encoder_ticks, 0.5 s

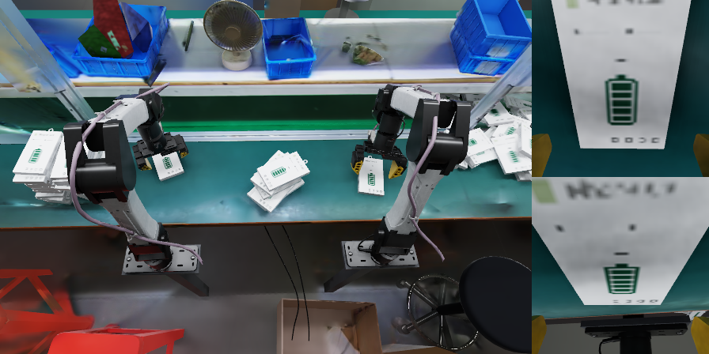R joints -6 115 78 -84 -2 5, 241 -326 52, -50 9 -86, -19 -98 1, 94. L joints 3 100 67 -58 0 -20, 298 327 51, -2 0 -100, 40 -92 -1, 94. Camera -194 40 843, 47 -3 -88, -3 -100 2
1982,3352,2939,1088,2025,2104,94,2084,3186,2809,1385,2051,1818,94

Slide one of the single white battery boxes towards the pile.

1982,3352,2939,1088,2025,2104,94,2079,3208,2754,1460,2051,1832,94
